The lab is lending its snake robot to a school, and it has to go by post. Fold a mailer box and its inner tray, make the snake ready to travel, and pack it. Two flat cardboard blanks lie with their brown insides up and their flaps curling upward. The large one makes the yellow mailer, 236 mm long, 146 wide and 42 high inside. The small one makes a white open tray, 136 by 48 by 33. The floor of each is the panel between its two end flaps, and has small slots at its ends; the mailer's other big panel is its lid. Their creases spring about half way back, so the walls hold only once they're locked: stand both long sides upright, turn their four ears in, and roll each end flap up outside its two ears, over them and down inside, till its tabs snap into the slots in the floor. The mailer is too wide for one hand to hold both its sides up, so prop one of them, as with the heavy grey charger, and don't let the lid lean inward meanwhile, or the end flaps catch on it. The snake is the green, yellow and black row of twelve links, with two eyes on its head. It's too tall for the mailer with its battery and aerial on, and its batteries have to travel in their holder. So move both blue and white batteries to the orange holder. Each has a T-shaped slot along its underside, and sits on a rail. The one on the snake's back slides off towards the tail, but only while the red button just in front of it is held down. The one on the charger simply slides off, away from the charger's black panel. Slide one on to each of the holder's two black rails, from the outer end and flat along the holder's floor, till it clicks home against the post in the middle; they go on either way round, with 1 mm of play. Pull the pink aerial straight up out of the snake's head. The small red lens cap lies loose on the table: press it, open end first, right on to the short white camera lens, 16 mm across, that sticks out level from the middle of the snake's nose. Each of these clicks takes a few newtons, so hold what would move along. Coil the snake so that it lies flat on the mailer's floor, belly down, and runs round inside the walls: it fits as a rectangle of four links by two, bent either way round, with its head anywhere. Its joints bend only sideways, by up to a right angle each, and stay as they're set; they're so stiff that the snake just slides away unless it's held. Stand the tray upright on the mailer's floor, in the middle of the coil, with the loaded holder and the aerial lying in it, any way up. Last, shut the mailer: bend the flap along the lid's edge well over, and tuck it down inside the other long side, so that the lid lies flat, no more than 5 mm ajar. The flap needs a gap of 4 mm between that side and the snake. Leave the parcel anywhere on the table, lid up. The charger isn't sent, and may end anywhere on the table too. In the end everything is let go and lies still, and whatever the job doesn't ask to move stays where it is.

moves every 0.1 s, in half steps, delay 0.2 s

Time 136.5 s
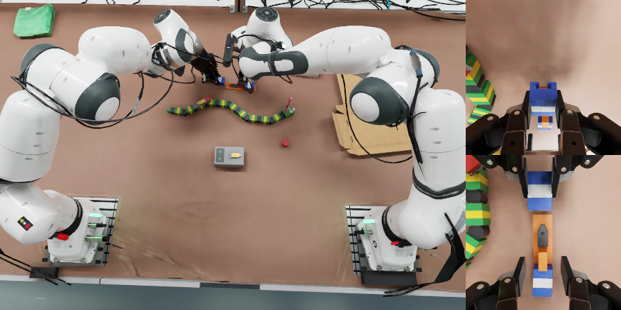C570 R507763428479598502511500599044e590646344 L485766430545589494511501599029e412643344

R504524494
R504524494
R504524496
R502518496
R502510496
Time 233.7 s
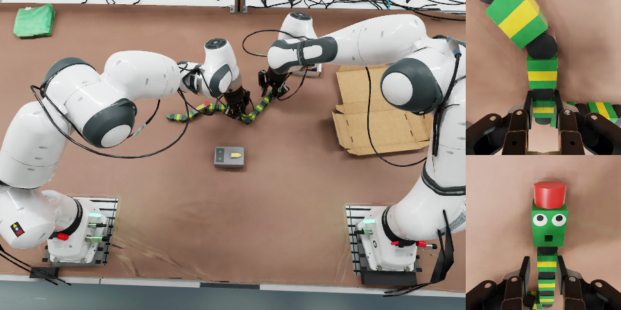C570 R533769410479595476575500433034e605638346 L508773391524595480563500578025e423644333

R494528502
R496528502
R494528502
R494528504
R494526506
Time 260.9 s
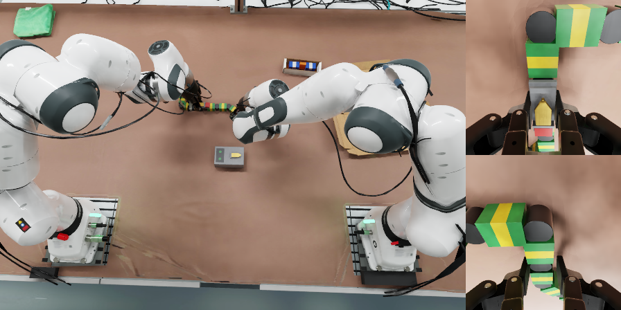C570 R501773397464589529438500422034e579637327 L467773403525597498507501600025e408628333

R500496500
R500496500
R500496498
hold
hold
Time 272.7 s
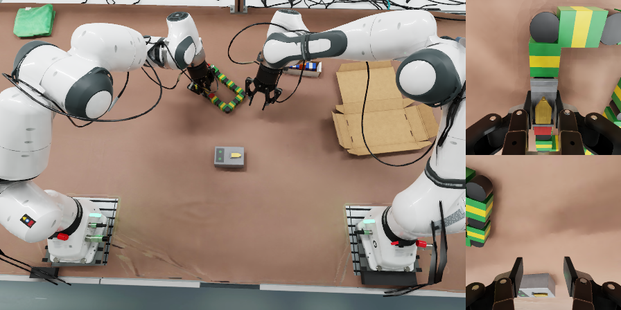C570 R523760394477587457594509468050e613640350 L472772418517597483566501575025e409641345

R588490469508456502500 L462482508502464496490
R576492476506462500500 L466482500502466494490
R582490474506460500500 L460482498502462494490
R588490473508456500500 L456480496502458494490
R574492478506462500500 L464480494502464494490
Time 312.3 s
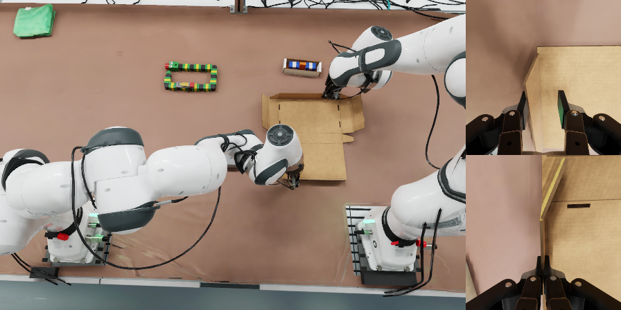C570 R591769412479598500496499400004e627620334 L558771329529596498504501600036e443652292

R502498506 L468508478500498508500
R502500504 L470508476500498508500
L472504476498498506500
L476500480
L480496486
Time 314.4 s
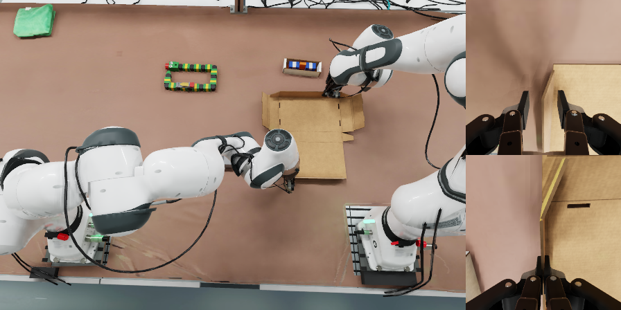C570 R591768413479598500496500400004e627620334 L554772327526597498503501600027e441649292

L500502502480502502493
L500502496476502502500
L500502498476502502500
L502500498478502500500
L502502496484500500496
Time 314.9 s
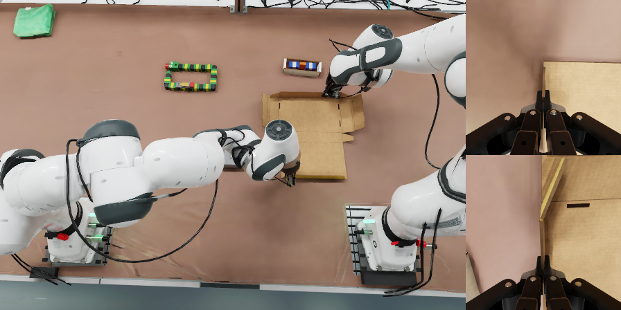C570 R591768412479598500496499400004e627620334 L554770329526596490503509600004e441649296

L504504494488500498496
L506506492492500498496
L506506490494500498496
L506506490494500498496
L506506490494500498496
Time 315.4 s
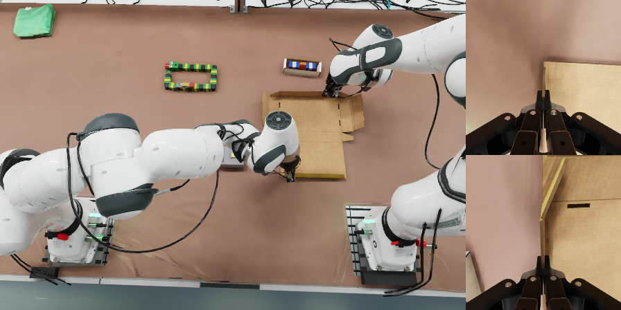C570 R591768413479598500496499400004e627620334 L554770330525596486503513599004e441650299

L506506490
L504506492
L504504492
L504502494
L502500494
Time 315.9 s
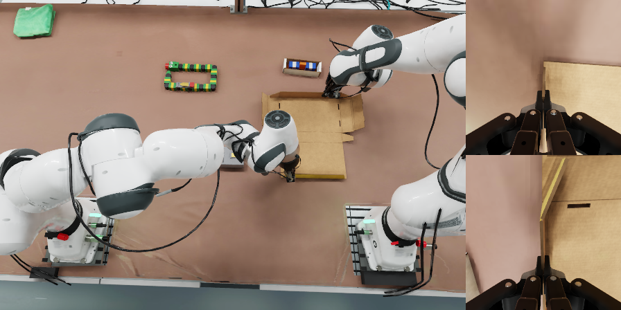C570 R591768413479598500496499400004e627620335 L554771329526595484503516599004e441650300

L502498494
L500498496
L500498496
L500498496
L500498496
L498500496
L498500496
hold
R500498502
R502498502
R502498502
R502498502 L498488498496500502496
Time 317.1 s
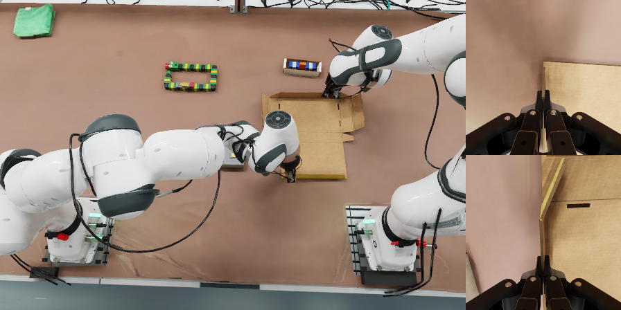C570 R591768412479598500496499400004e627620335 L554771329526595484503516599004e441651300

R502498502 L498478498492500502496
R502496502 L498450504486500502496
R502498502 L498428508480500500496
R502498502 L496406518474500500496
L494392526470500500496
L492408524474500500496
R492500496 L484412530476500498496
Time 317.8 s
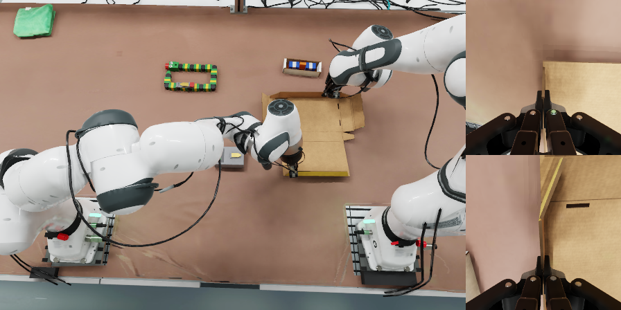C570 R591768413479598501496500400004e627620335 L555761331525593474503526597004e440649303

R482500494 L478418536476500498496
R482500494 L478434532480498498496
R464500496 L462436540480498498496
R446502496 L448438544482498498496
R422502494 L424452538486496498496
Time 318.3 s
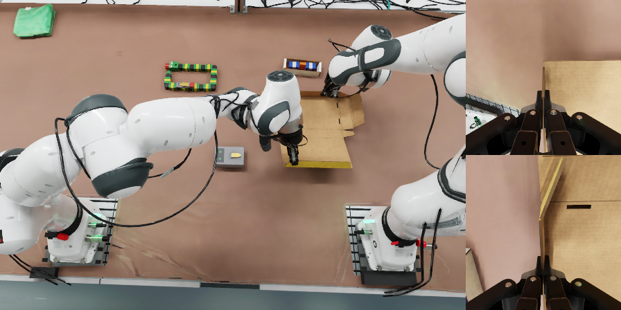C570 R589768414478598502495501400004e626620334 L552749335524589461504539592004e436644309

R404506495 L406462533492496498496
R418510488494498500496 L418476522
R414516489494498500496 L410480515
R412520489492498498496 L404484515
R416520492494498498496 L408488515
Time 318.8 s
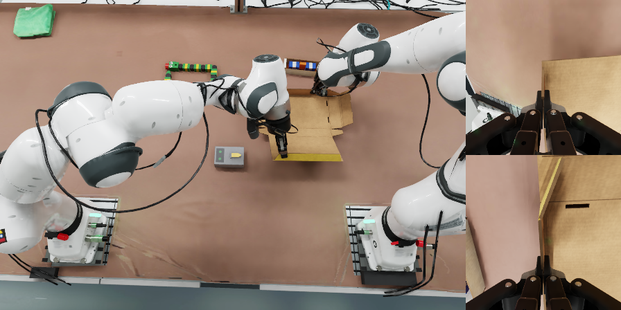C570 R576766414478598503495502400004e622621335 L541744338523586455504546589004e431637312

R408520493494498498496 L398488517504496496496
R402520493494498498496 L390486519504496496496
R404520495494498498496 L392486519504496496496
R400520495494498498496 L388486519504496496496
R398520495492498498496 L386486519506496496496
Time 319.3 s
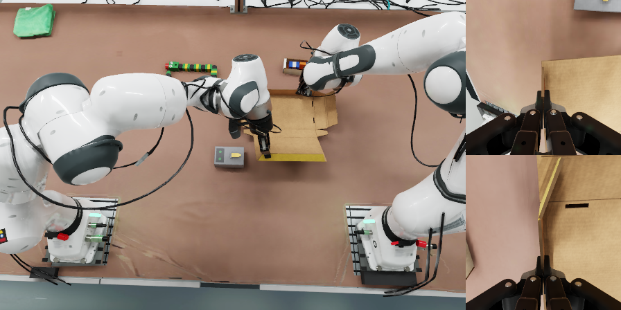C570 R561766414478597503495502400004e617623336 L526744338522586454504546589004e423628311

R402520495492498496496 L388486517506496496496
R402520493492498496496e438534514 L386484517506496496496
R400520493492498496496 L386484517506496494496
R406520493492498496496 L390484515504496494496
R404520491492500496496 L388486515504496496496
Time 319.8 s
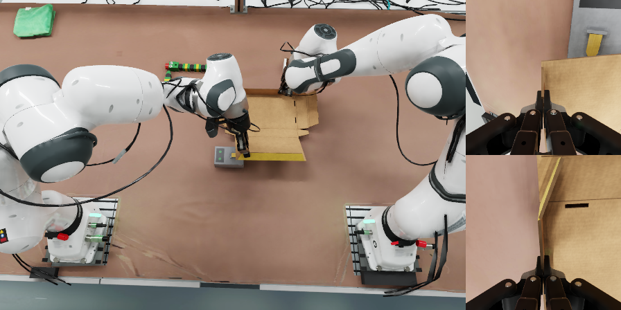C570 R543766415477597504495503400004e609627338 L508744339522586454504546589004e414620309

R404522493492500496496 L388486515506496496496
R420522492492498494496 L402486515506496496496
R424522492492498494496 L406486515508496496496
R432522494492498494496 L414486515508496496496
R438522494494498494496 L420488514508496496496
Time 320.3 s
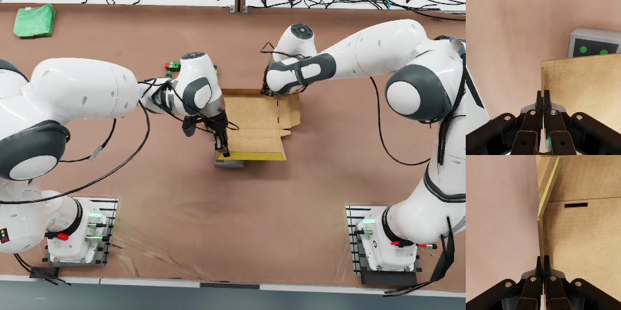C570 R528765415476597503495502400004e602631339 L493744340523585453504547588004e406614308

R456522494494498494496 L436488514508498496496
R464526492494498494496 L442488514508498498496
R470528492494498494496 L448488514508498498496
R474528494494498494496 L450488514508498498496
R476526494494498492496 L452488514508498498496
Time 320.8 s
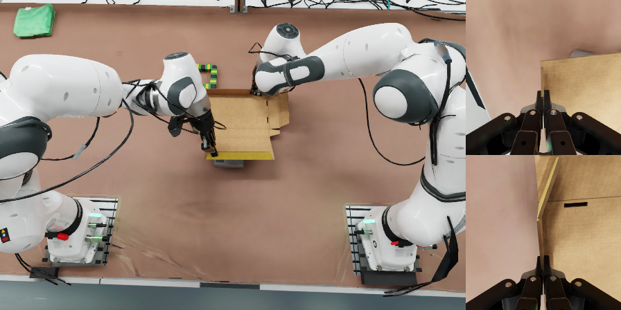C570 R517766415476597503495502400004e597635340 L483744340524585454504547588004e400611307

R478526494494500492496 L454488514506498498496
R484524494496500492496 L460486514506498500496
R486526494496500492496 L462486514506498500496
R486528492496500494496 L462486512506498500496
R486530492494500494496 L460488512506500500496
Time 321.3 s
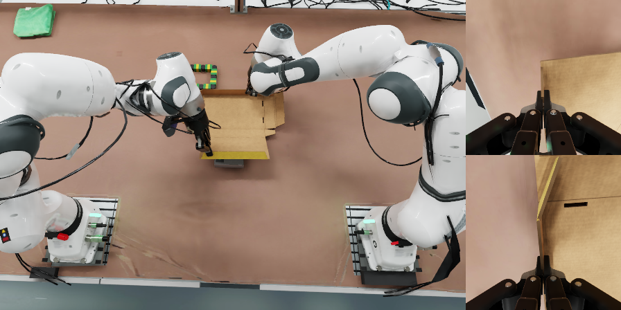C570 R514766415476597503495501400004e595637340 L480744340525585454504547588004e398610307

R488528492494500494496 L462488510508500500496
R492526494494498494496 L466488510508500500496
R496524494496498492496 L470486510508500500496
R498522494496498492496 L472486510508500500496
R498522494496500494496 L472488510506500500496
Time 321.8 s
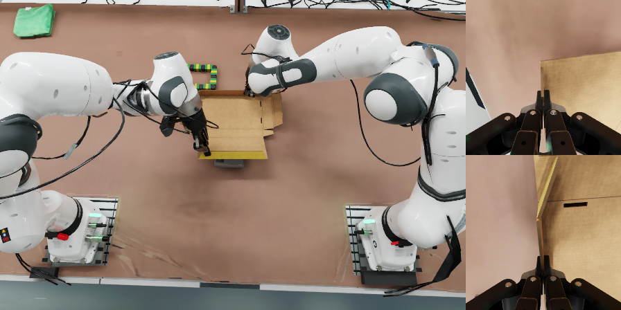C570 R512767415476597502495501400004e594638341 L478744340525585454504547588004e397609307

R498522494496500494496 L472488510506500500496
R500520494496498494496 L474490508
R502516494496498494496 L480492506
R506510496 L486498502
R510504500 L492502500
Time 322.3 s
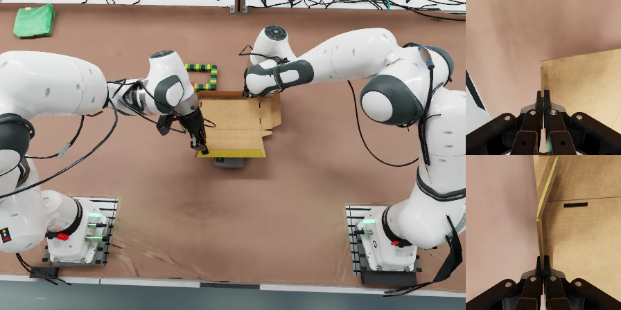C570 R511770414478597501494499400004e592640341 L476742342526586456505544589004e394608306

R510498502 L498506498
R510496502 L500506498
R508496502 L500506498
R506496502 L500506498
R506496500 L502506498
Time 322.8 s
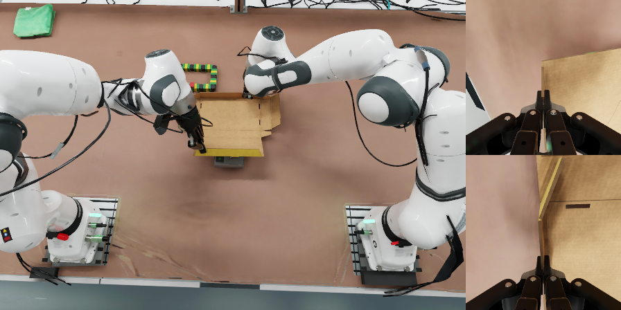C570 R511771414479598500495499400004e591641341 L475741342526586457504544590004e392607305

R506496500 L502506498
R506496500 L502506498
R506496500 L502506498
R506496500 L502504498
R504496500
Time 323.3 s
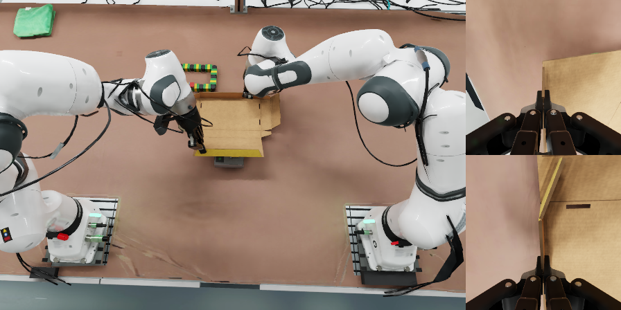C570 R511771414479598500495499400004e591641341 L474742342525586457503544590004e393607305

R504496498
R502496498
R502498498
R502500496
R502500496
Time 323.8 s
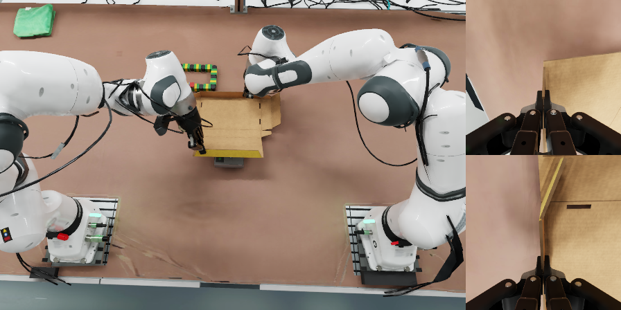C570 R511770414479598500495499400004e591640341 L474742342525587457503544590004e393607306

hold
hold
hold
hold
R496500498
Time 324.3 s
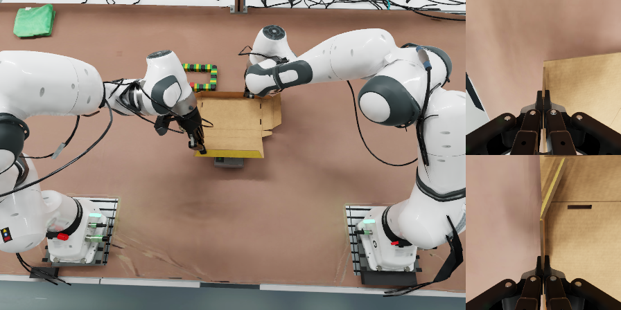C570 R512770414480598500495499400004e592640341 L475742341525586456504544590004e393608306

R496500500
R496500500 L500500502500500500540
R496500500 L500500502500500500540
R496500500 L500500502502500500540
R494500496 L502500510504498500540
R490500494 L502500510504498500527
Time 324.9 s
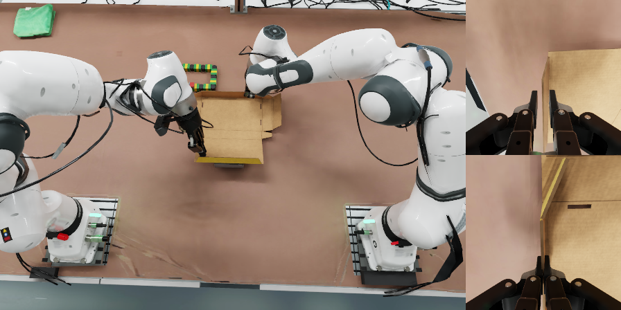C570 R513770415479598500495499400004e592640341 L474742340524586455504546589029e393608306

R490502494 L502500510504498500514
R492502494 L502500510
R494502494 L502500508
R496502496 L502500504
R498502498
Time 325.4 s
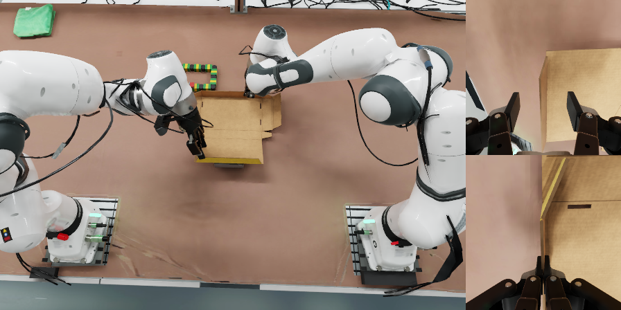C570 R512770415479598500496499400004e592640341 L474742341525586456503545589056e393608306

hold
hold
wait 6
L494478510
L488456522
L486446524
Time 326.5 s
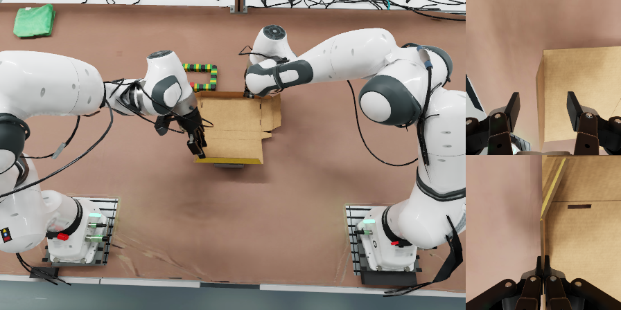C570 R512770414479598500496499400004e592640341 L475742342524587457503544590056e393607306

L484440520
L488458522500500496500
L490478528504500496500
L494504546510500494500
L496522566516500494500
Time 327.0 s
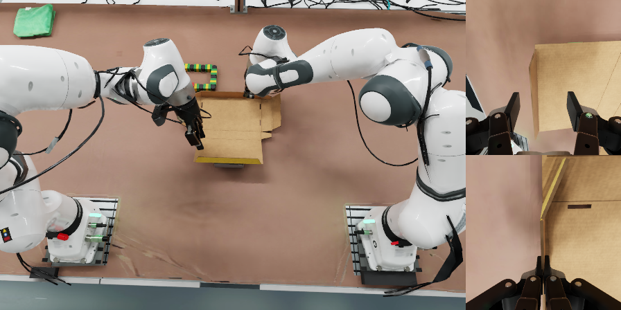C570 R512770414479598500495499400004e592640341 L473736348524588459502542591056e391607306

L498534580520502494500
L499546586522502494500
L501556588522502494500
L505558588520502494500
L509560586518502492500
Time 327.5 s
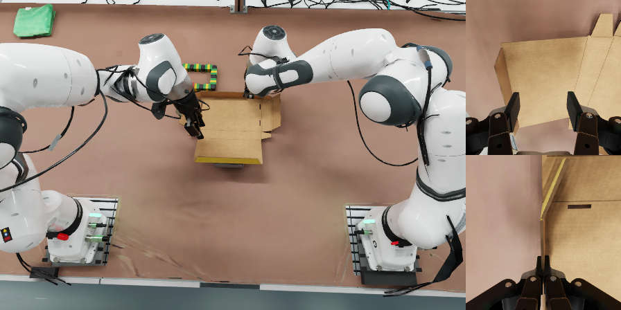C570 R512770414479598500495499400004e592640341 L473740362527592472502529596056e393608308

L511562588518502492500
L511562586518500492500
L511564586518500492500
L510564582518500490500
L512560574516500492500
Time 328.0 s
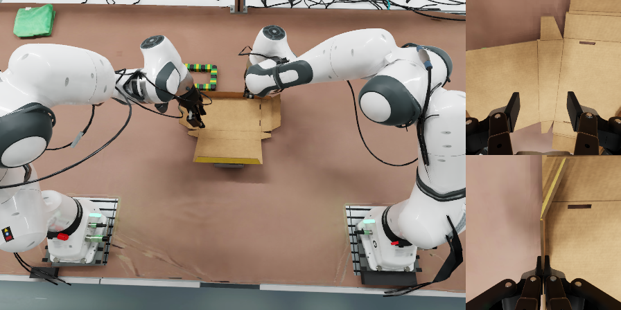C570 R512770414479598500495499400004e592640341 L473750378529594485502515599056e401613312

L510550558512500492500
L510544548508500492500e522530540
L510538540508500492500e516526538
L508532536506500492500
L506528530506500492500
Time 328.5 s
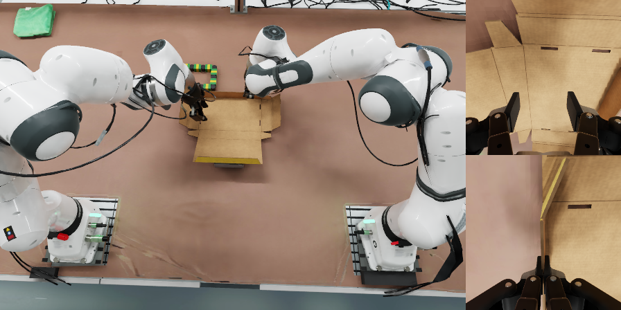C570 R512770414479598500495499400004e592640341 L474758388531595493503506600056e407618317

L506526526504500494500
L506524522504500494500
L506524520502500494500
L504524520502500494500
L504524520502500494500
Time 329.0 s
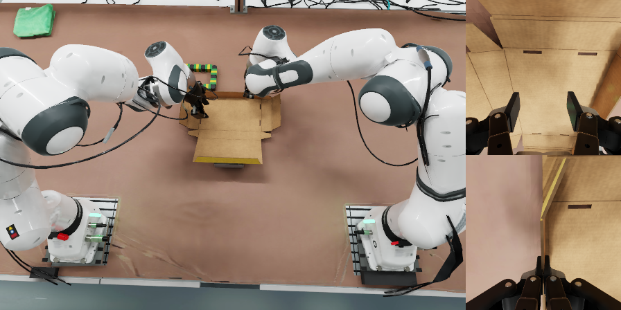C570 R512770414479598500495499400004e592640341 L474762393532595497503502600056e410621320

L504520516502500494500
L504516512502500494500
L504512508
L502510504
L502508504
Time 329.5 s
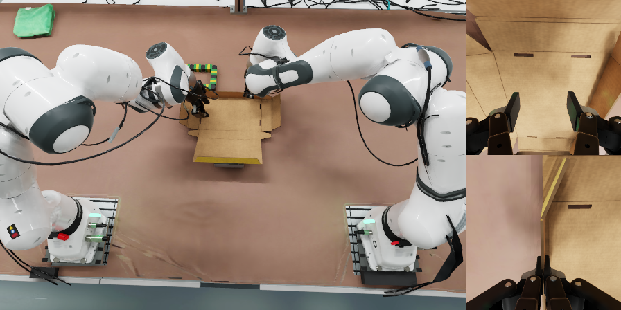C570 R512770414479598500495499400004e592640341 L474764395532595499503500600056e411622322

L502508504
L500508504
L500506504
L500504502
hold
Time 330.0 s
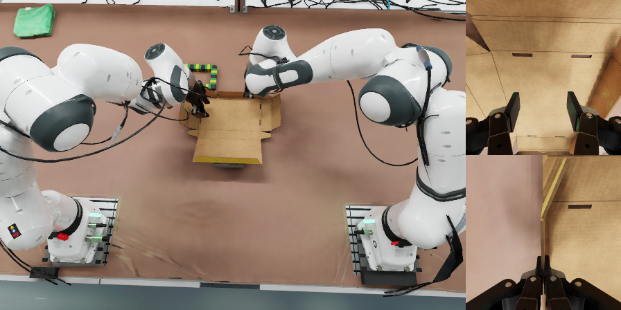C570 R512770414479598500495499400004e592640341 L474765395534594499503500600056e411623323

hold
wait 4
L500510498
L500522498
R500506498 L500536498
R502510496500498502496 L498546500
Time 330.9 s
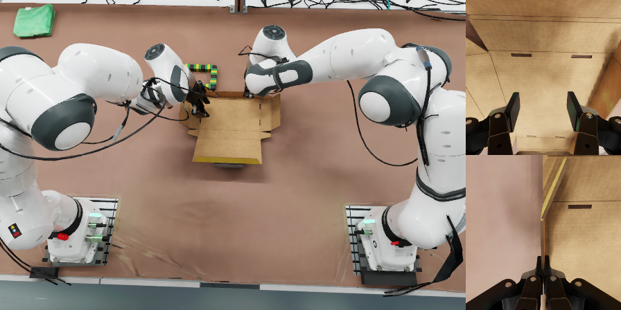C570 R512770414479598500495499400004e592640341 L475765395535594499503500600056e411624324

R502512496 L500544502
R502510498 L500538504
R502508496 L502526506
R502508494 L502516506
R502508486 L502506494
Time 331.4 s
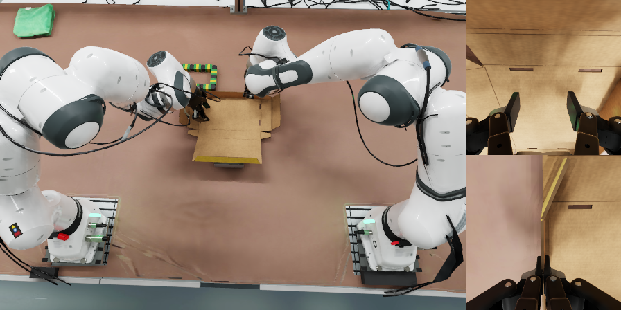C570 R512771414479598500495499400004e592640341 L474773394534594499503500600056e414627325

R502508478 L502502484
R500508464 L500500470
R500508450 L496498458
R502508434 L490498448
R506508422 L486496440
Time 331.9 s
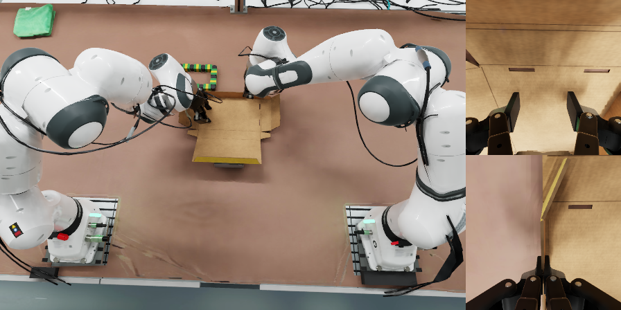C570 R511771414478598501495500400004e592640341 L476774393535594499502500600056e414628326

R507508412 L484490438
R509508404496498496496 L484490430
R511508402494498496496 L484490428
R511508406494500496496 L484490432
R516508418494500496496 L484490444
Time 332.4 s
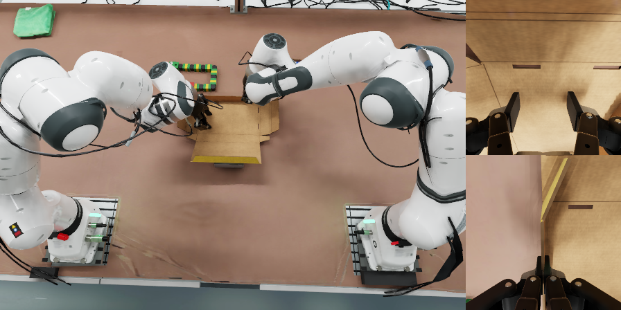C570 R510771408477597503496502400004e591638339 L476775386535594500502500600056e414626324

R516508424492502496496 L484490450
R516508428492502496496 L482490456
R516508428492502496496 L482490456
R516508428492502496496 L482490456
R516508424492500496496 L484490454
